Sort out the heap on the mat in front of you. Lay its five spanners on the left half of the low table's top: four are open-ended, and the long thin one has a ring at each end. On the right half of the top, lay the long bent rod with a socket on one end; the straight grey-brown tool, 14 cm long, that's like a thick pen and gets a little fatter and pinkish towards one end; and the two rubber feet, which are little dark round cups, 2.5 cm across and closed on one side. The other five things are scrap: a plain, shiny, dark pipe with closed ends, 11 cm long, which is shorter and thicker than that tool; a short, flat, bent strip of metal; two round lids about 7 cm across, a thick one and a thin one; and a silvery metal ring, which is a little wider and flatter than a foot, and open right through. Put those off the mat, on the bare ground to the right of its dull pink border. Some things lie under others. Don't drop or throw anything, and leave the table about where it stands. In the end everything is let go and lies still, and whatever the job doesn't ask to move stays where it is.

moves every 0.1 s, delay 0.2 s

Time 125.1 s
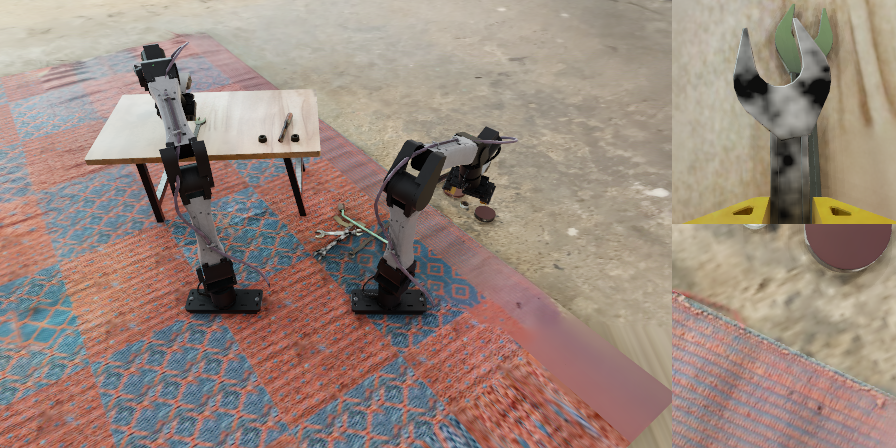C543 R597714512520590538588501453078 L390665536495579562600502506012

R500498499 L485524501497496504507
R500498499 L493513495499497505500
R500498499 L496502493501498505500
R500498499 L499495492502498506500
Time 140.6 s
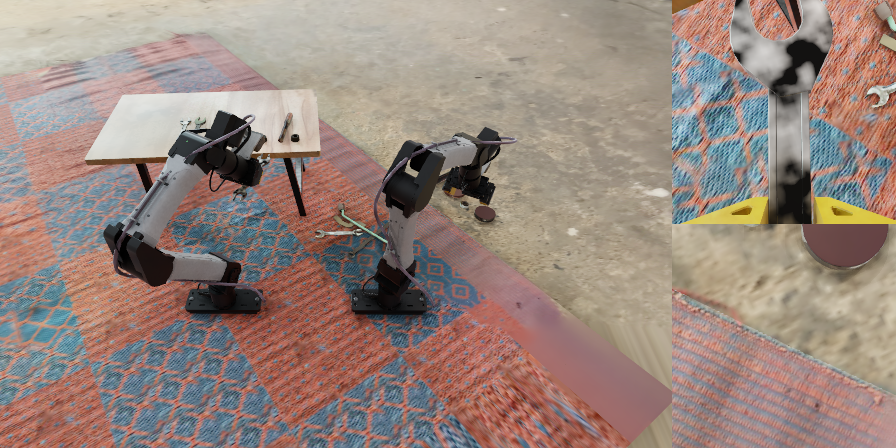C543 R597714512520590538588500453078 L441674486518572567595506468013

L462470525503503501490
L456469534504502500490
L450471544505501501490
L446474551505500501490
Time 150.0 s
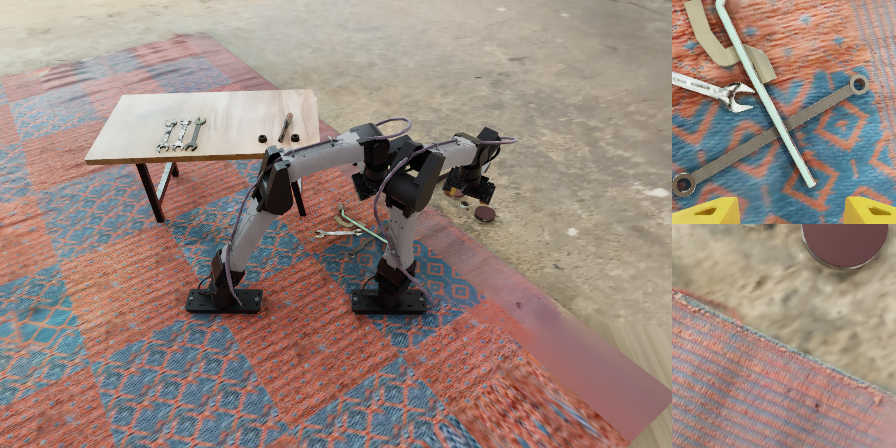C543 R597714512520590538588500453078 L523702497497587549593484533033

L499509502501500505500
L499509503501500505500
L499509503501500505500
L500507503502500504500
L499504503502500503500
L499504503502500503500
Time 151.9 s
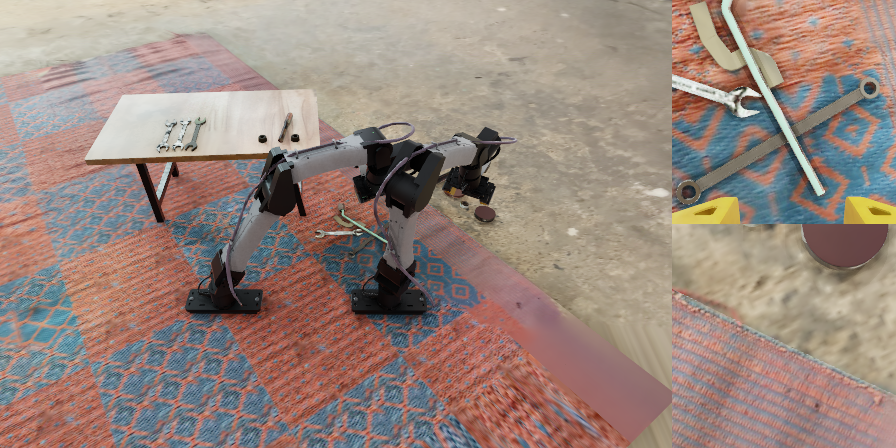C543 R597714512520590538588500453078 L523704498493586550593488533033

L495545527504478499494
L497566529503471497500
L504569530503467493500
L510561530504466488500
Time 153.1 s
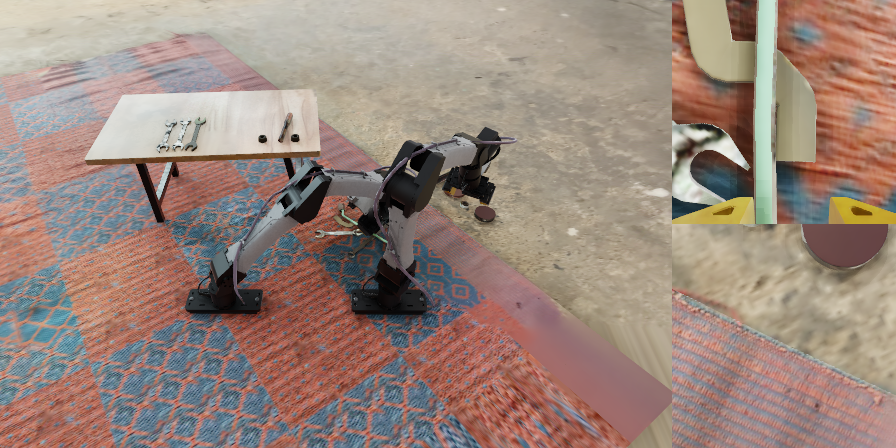C543 R597714512520590538588500453078 L524746511474584548566480572023

L497511497498499500500
L503509490496501499500
L503507490496501499500
L501507493496500499500
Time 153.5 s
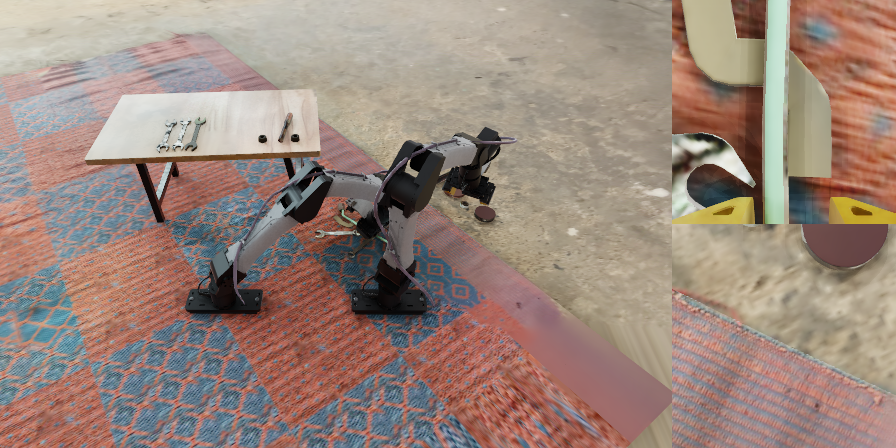C543 R597714512520590538588500453078 L523749511473584548566480573023

L501507494497500499500
L500507495497500499500
L500506495497500499500
L500506495
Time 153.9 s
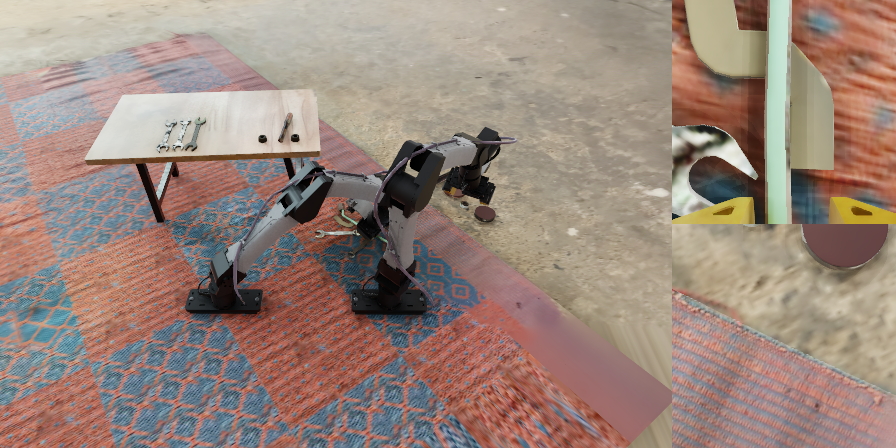C543 R597714512520590538588500453078 L523749510474584547566480572023

L500506495
L500506495497500499500
L500506495497500499500
L500505495497500499500
L500505495497500499500
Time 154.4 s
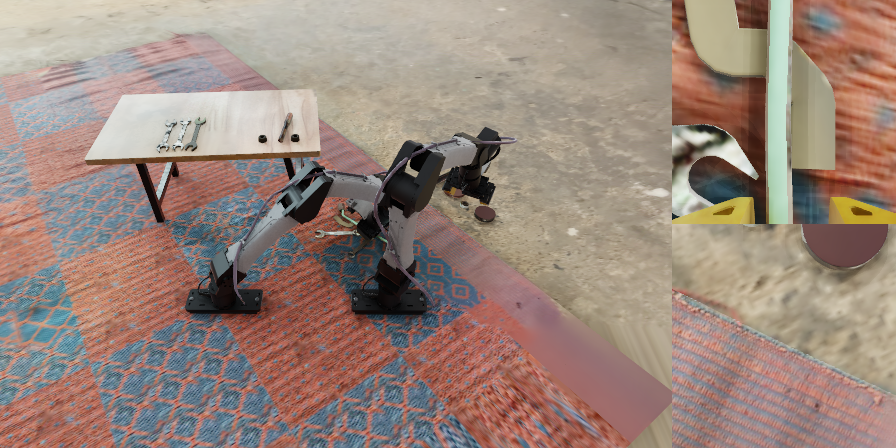C543 R597714512520590538588500453078 L523749510474584547566480572023

L500505495497500499500
L500505495497500499500
L500505495497500499500
L499505495497500499478
L499505495497500499478
L500504496497500499494
L500504496497500499494
L500503496497500499494
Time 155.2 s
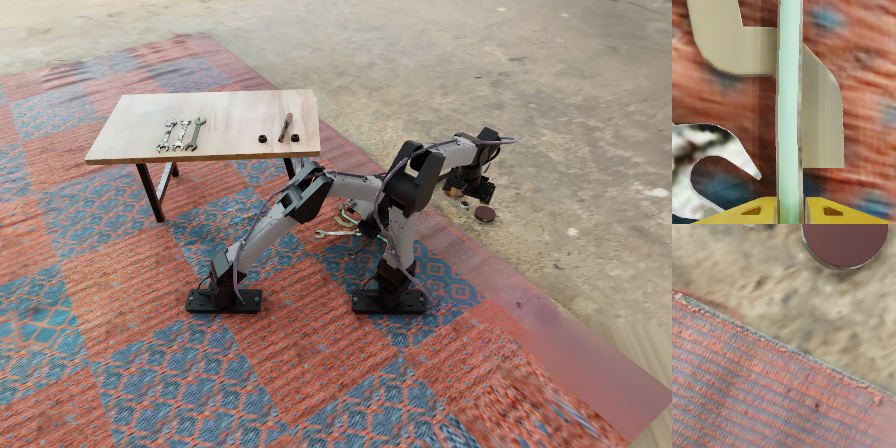C543 R597714512520590538588500453078 L523750510474584547566480572008

L500503496
L500503496
L500503496
L500503496
L500503496
L500503496
L500503496
L500503496
L500503497
L507486499499500497494
L515469501501500495494
L521452501502500494494
L526439504506501493494
L523432504507503493494
L518430504506505494494
L499437511504511496494
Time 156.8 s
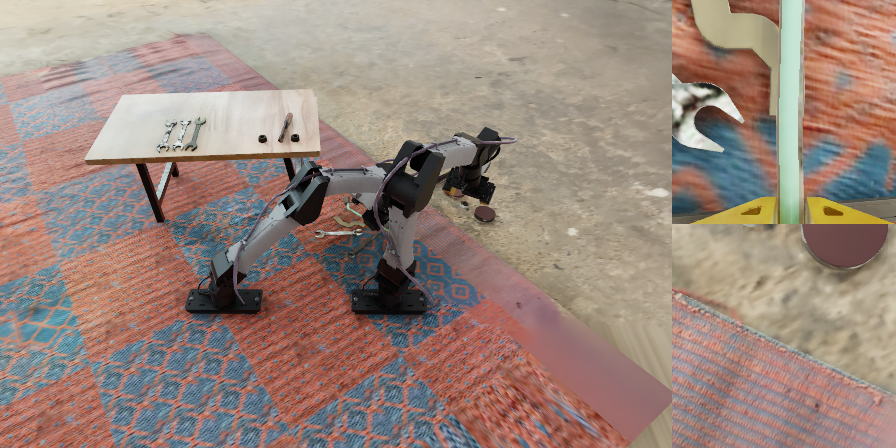C543 R597714512520590538588500453078 L529735507478587544566481572008

L484447519503516497494
R485494501502495501462 L464447516501526501494
R470489503504490502462 L453434517501533501494
R447487505504480501482 L447418517503538502494
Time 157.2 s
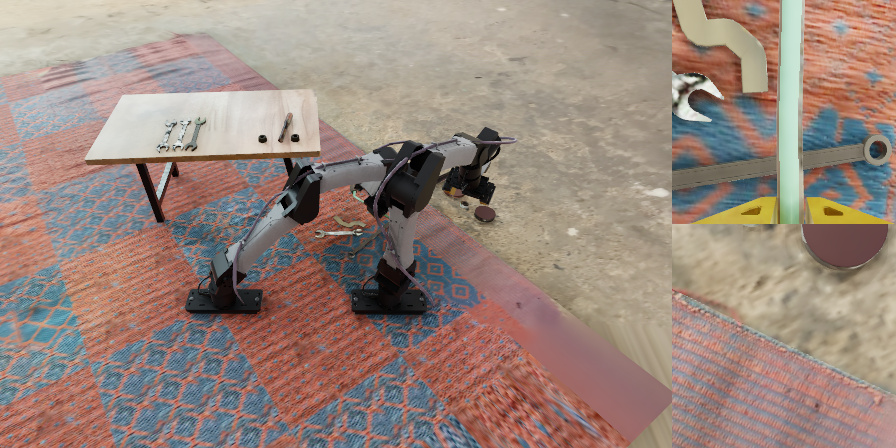C543 R597714512520590539588500453058 L527726508485589543576482563008

R430490508504473501500 L446413514505542504494
R419495509502467501500 L450403514511538504494
R416497509502465501500 L454394515516533503494
R416497508501464501500 L454392515520520504494
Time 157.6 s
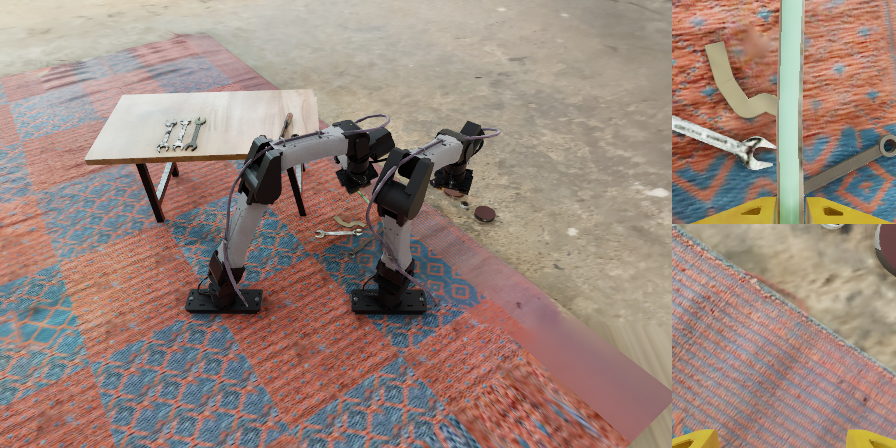C543 R578708515512588547597501475041 L510703512501590544593482533008

R416497507501464502500 L454390518525510502494
R418486512504464501500 L444400520525503502494
R419475517508465500500 L430409521523499503494
R419479518506465501500 L418436520515499506494
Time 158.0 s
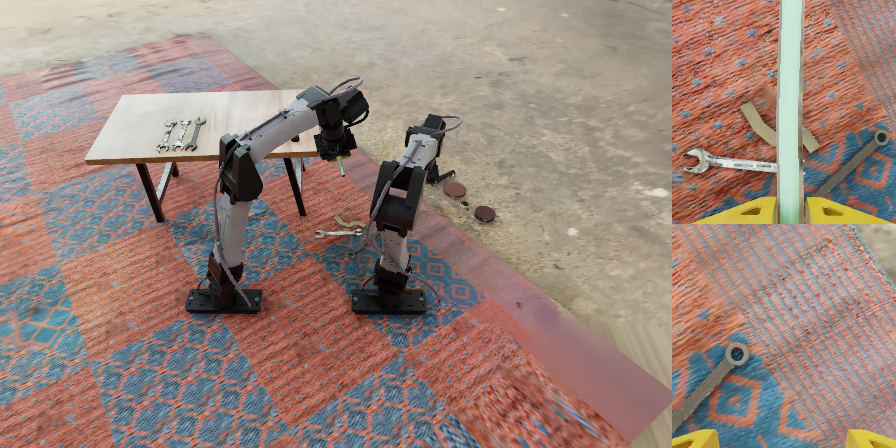C543 R553705518495587550600500509041 L499681515507585551597483515008

R419485517504466501500 L414459517508500508494
R433515506496471499500 L411473514504502509494
R448541496489477497500 L413481512501504510494
R471542494490485496500 L416485512499506510494
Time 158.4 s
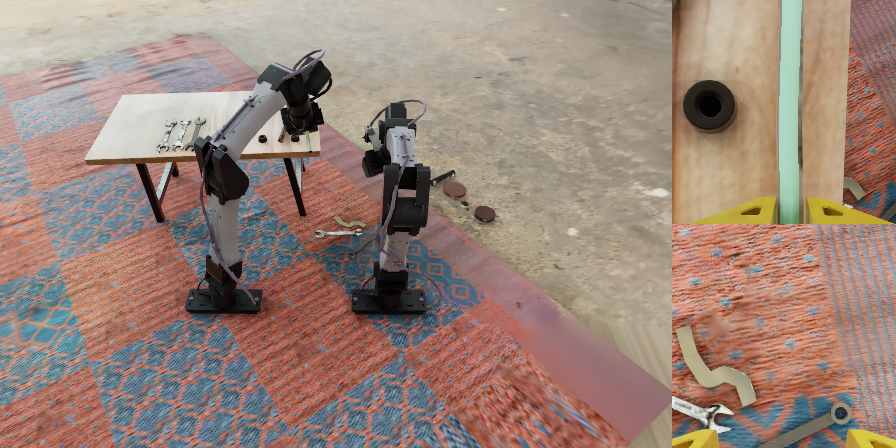C543 R522700523474584547587498550041 L471666522500582558598488517008

R485540491490491495500 L419487510499508510494
R496526494494496496500 L431499520498509509494
R498517496496498497500 L442509530498510508494
R500513497497498498500 L464514533499510506494
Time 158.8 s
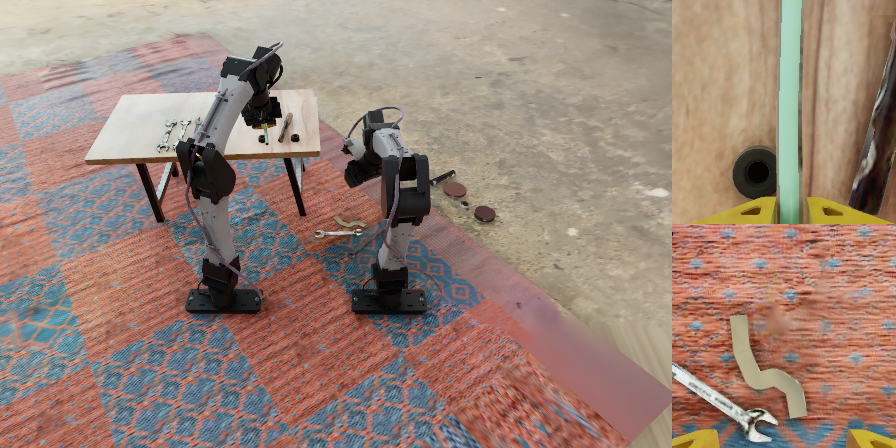C543 R514709521472588538580500560041 L443667529493585551598498518008

R500512497497498499500 L479521533499508505494
R500512497497499499500 L491519525499506503507
R499512497496499499500 L495511518500504502500
R500512497496499499500 L494502513502502501500
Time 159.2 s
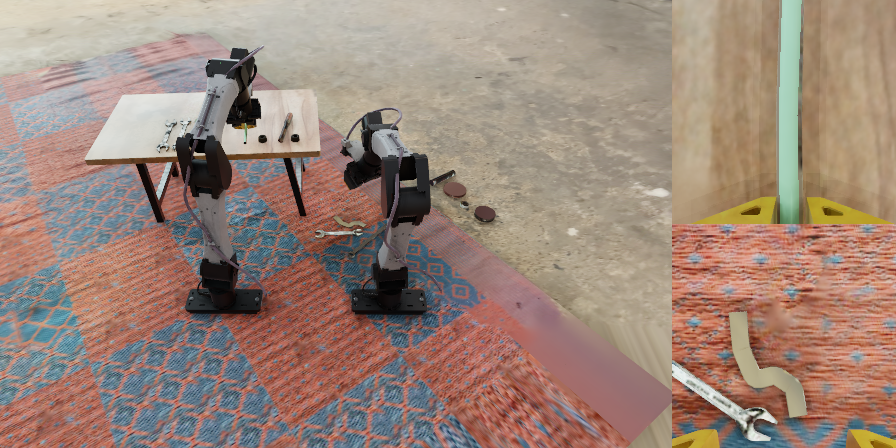C543 R514709521472588538580499560041 L434675539493587548599502510008

R499512497496499499500 L494501511
R499512497497499499500 L499501508502501501500
R500512497497499499500 L505500505501502502500
R499512497496499499500 L504499503
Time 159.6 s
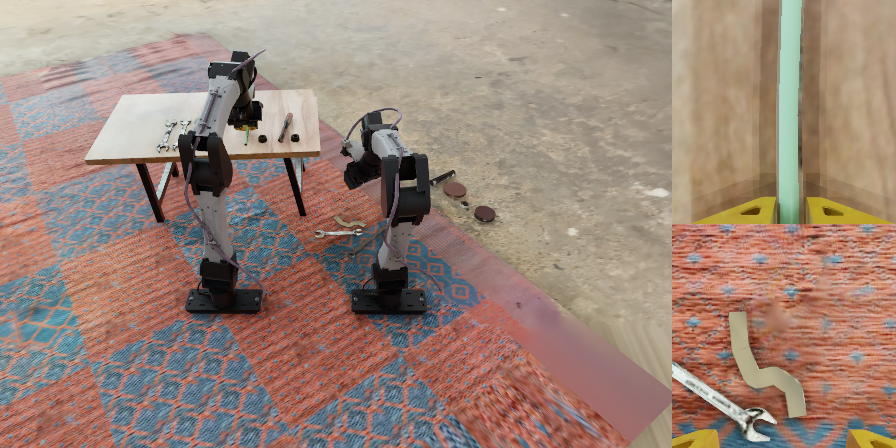C543 R514709521472588538580499560041 L434677542494587549600502508008

R499511496496499499500 L501498503
R499511497496499499500 L500498503
R499511497497499499500 L500497503
R499511497497499499500 L500497503
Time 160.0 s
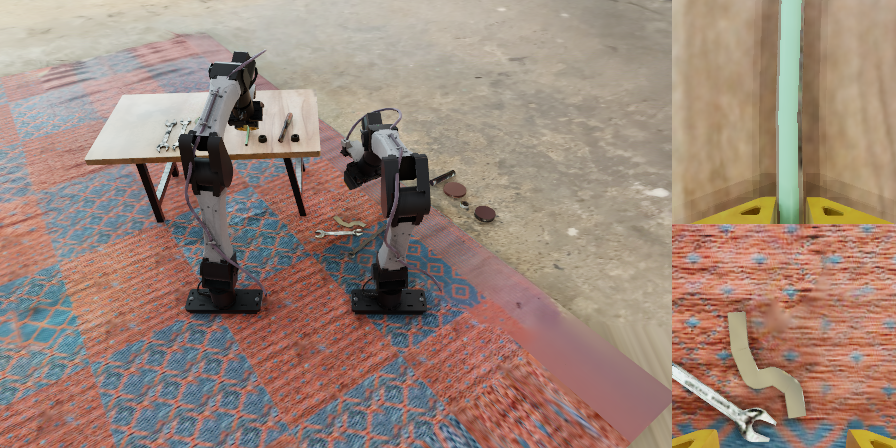C543 R514710521473588538580499560041 L434677542495587549600502508008

R499511496496499499500 L500497503
R499511496496499499500 L500497503
R499511497497499500500 L499497503
R500511497497499500500 L499497503
R500511496496499500500 L499497503
R499511496496499500500 L499497503
R499511496496499500500 L499497503
R499511496496499500500 L500497502
R499511496496499500500 L500497502
R499511496496499500500 L500497502
R499511496496499500500 L500497502
R500510496497499500500 L500497502
R499507497 L500497502
R499503499 L499496502
L499496501
L498496500
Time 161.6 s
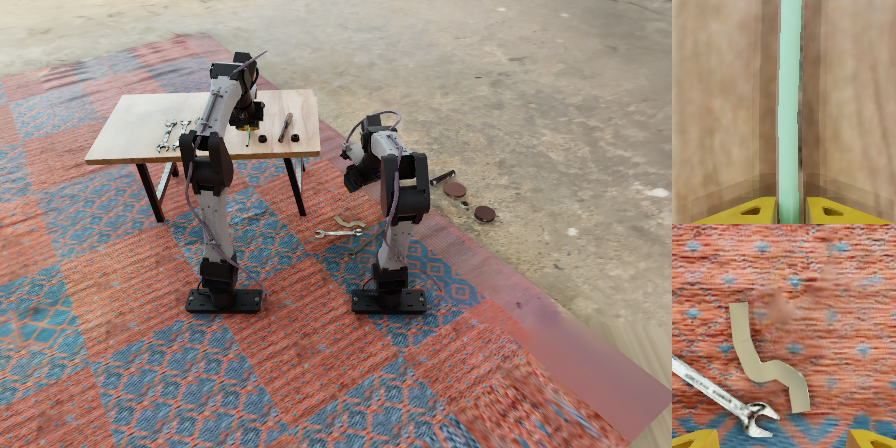C543 R514712520473590535580500560041 L435678543495587549600502507008

L498496500
L498496500
L498496500
L498496500
L498496500
L498496500
L498496500
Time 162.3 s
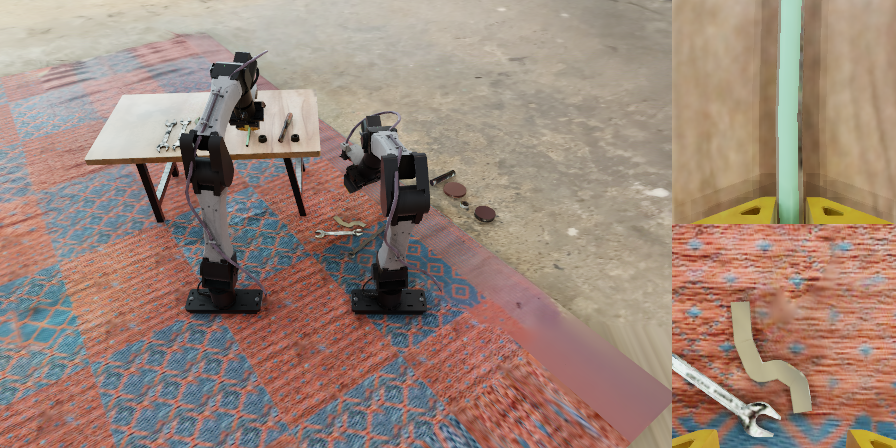C543 R514712520473590535579500561041 L435678543494587549600503507008

R495509500 L498496500
R490519501501499501500 L498496500
R481538499501498502500 L499496500
R474552498501498502500 L499496500
R474559496499500502500 L499497500
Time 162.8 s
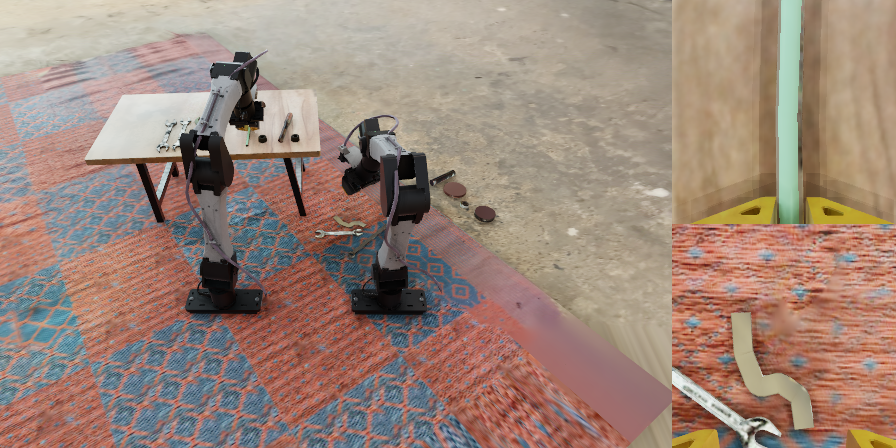C543 R511716522471588538578499563041 L435677543494587549600503507008

R479558497498501502500 L499498500
R488549500498503501500
R494541501497504500500
R497531502497504499500 L500498500
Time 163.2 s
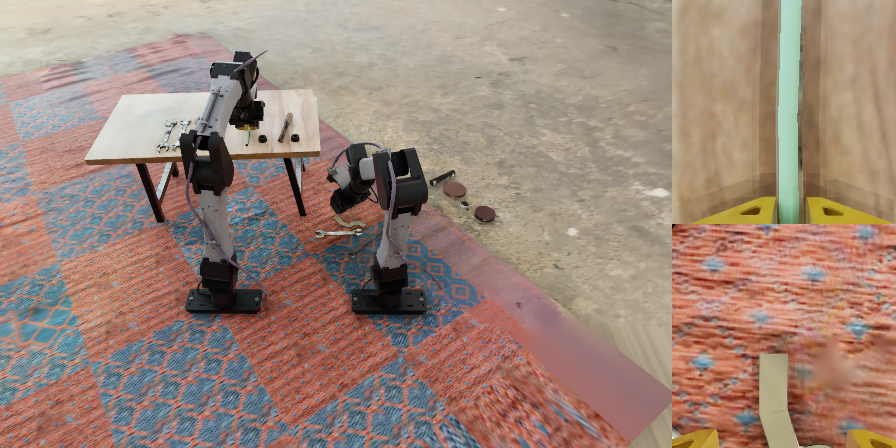C543 R502735522466586539574499567041 L435677543494587549600503507008

R498525503498504499500
R499519503499504499500
R500516502499504499500
R501512502499503499500
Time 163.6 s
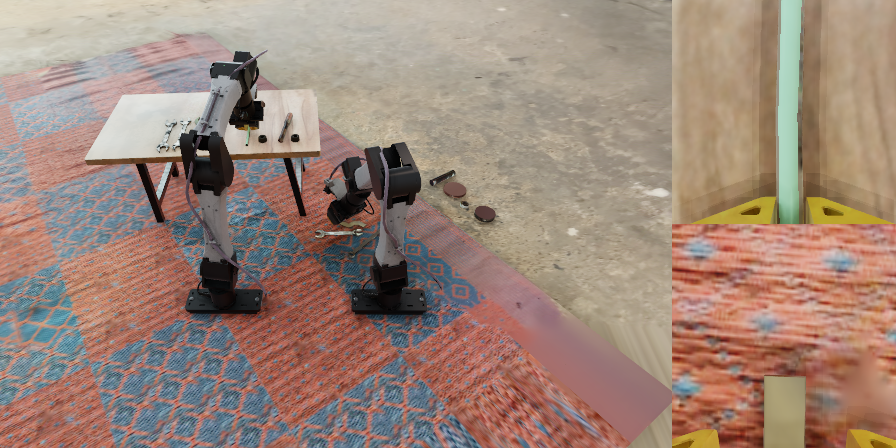C543 R500747523466586538575500566041 L435677543494587549600503507008

R501510502499503499500
R502506501499503499500
R502503501499503499500
R502502500499503499500
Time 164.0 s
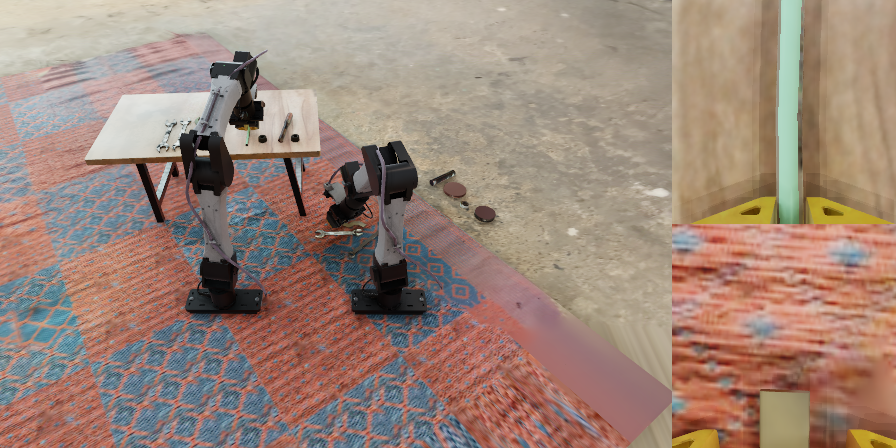C543 R499750524466586538575501566041 L435677543494587549600503507008

R502502500499503499500
R502502500499503499500
R502502500499503499500
R502502500499503499500
R502502500500503499500
R502502500500502499460
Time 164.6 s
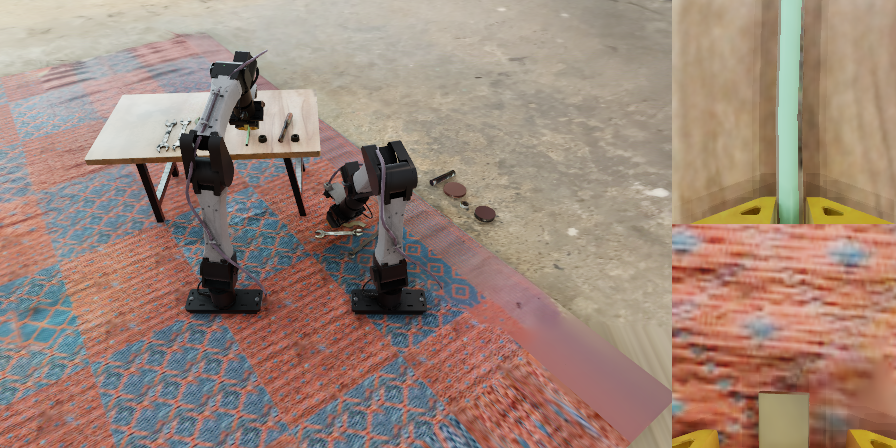C543 R499750524466586538575501566041 L435677543494587549600503507008

R502502499499501499460
R502502499499501499484
R502502499499501499485
R502502499499501499485
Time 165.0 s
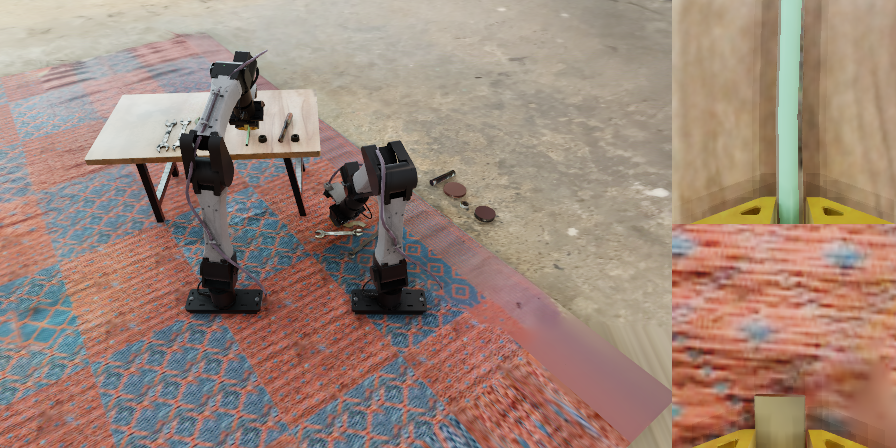C543 R500750524467586539576501565015 L435677543494587549600503507008

R502502499499501499485
R502502499
R501502499
R501502499
R501502499
R501502499
R501502499
R501502499
R501502499
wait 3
R500478510503501503490 L500499500501501500515
R500455521507501507490 L500499500501501500515
R502437520509501510490 L499501498499501500509
R505421521512501512490 L499505497
R514423519514501511490 L497484488502500500500
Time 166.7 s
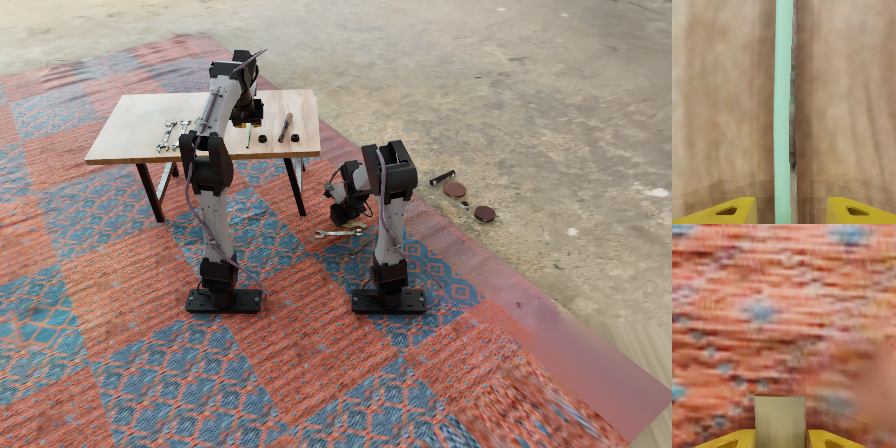C543 R501749523468588534577503564015 L435675544494585552600502507022

R524435515513501509490 L495461478506500501500
R546463499508502505490 L499450461507501501500
R561482487504502502490 L504450452507502502500
R572479494507501500490 L526481449502508502515
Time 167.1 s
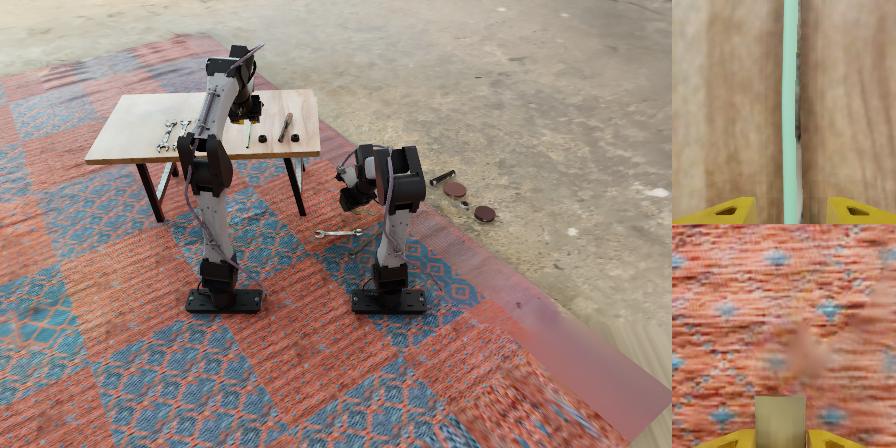C543 R512734523466586537582508556015 L434665538494582557600502507022

R575475503510500498490 L543510453498512502515
R576471508512499497490 L557531455495515502508
R578470509513498496490 L562536459495516502500
R580475504511498495490 L564538462496516502500
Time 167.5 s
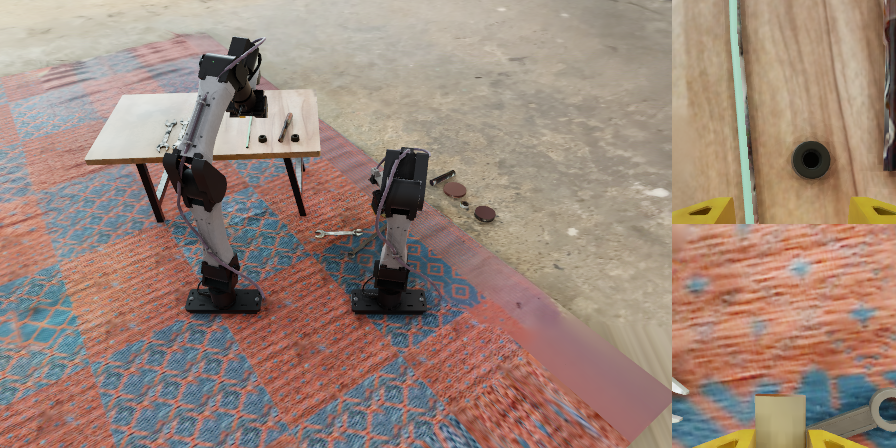C543 R539733519471588537589510545015 L448657520503577564600502492037

R581478502510498495490 L564538463497515502500
R582478502510498494490 L564544467498515503500
R583478501510499493490 L564548470498514503500
R585479498507500491490 L564561476497514506500
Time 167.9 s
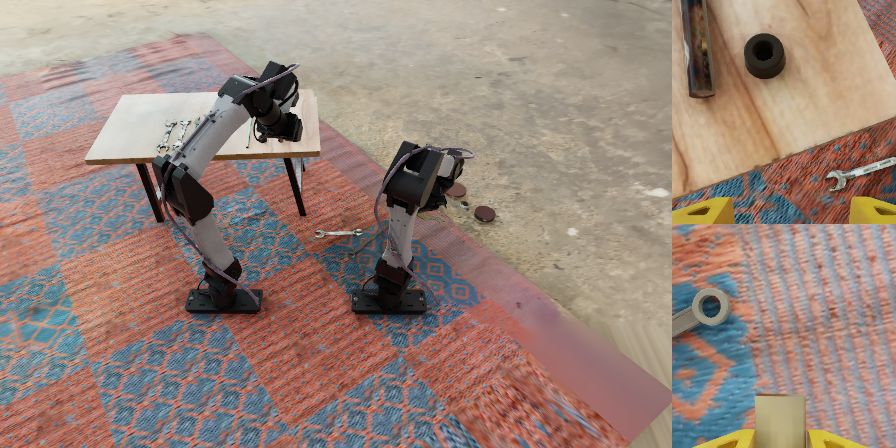C543 R563732516475589538592509538015 L470663508519575564596501471037

R588480495505500489490 L566570480496515508500
R589480494505501489490 L565577480495517508500
R590481493504502489490 L566583479494519508500
R588483492504502490490 L550584476492517511500
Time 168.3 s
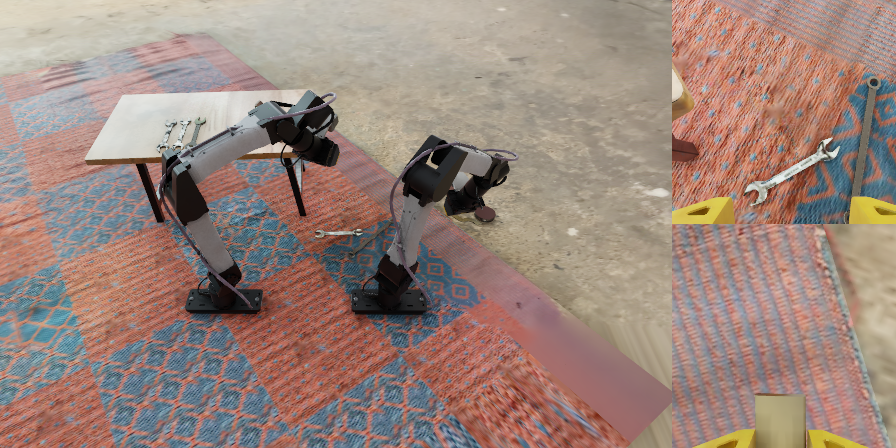C543 R595731512482591538595507530015 L499677500536571561587499450037

R587485493503502490490 L535582474491516513500
R578498497504502490490 L518571477491512514500
R570510502505501489490 L508560480491509513500
R538527501503500495490 L501545487493506511500
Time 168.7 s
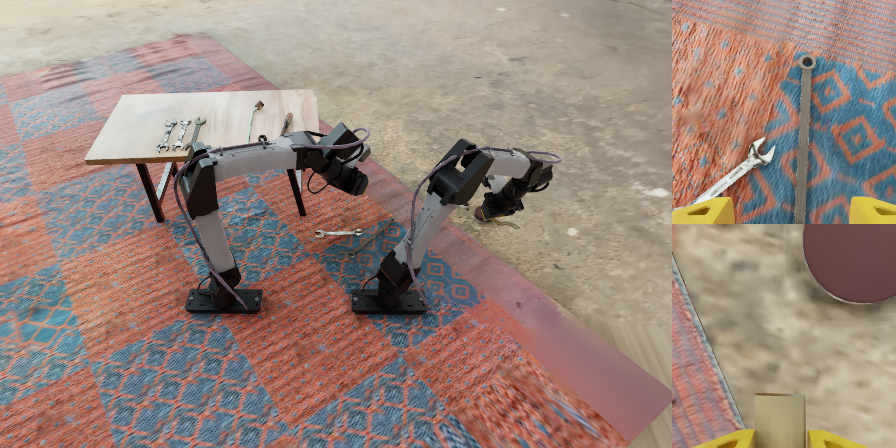C543 R622732509488592537597503523015 L514695494542574552578500438037

R515536500502499499490 L499535491494505509500
R502527503502497499507 L498531494495504508500
R498519506503496499500 L497531494495503508500
R499510509503496498500 L497531495495503508500
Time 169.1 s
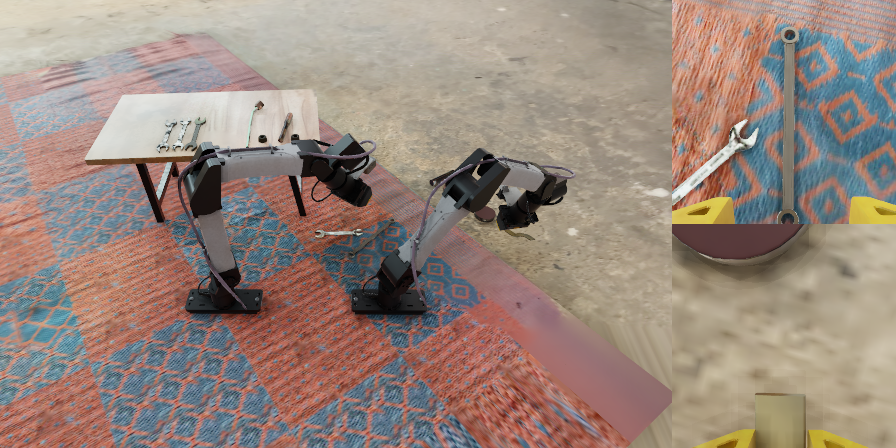C543 R629745508489593535598504521015 L515698492542576550576500435037

R500504510504496497500 L496531495495503509500
R500499510504496497500 L497531495495503508500
R500496509504496498500 L496530495495503508500
R501494508504497497500 L496531495495503509500
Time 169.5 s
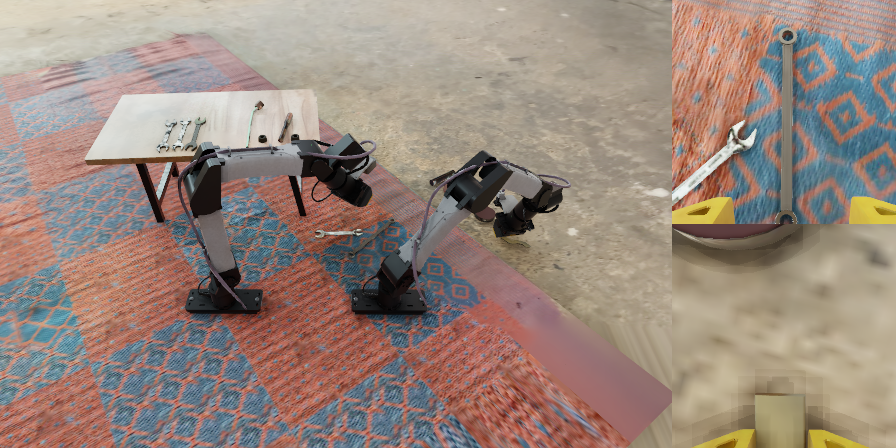C543 R628750509488593535597504522015 L515698492542576550576500435037

R502494507504497497500 L496531495495503509500
R502494507504497497500 L496530495495503509500
R502494507504497497500 L496531495495503509500
R502494507504497497500 L496530495495503509500
R502494507504497497500 L496531495495503509500
R502494507504497497500 L496530495495503509500
R500494505503497498500 L496530495495503509500
R499494504503498499500 L496530495495503508500
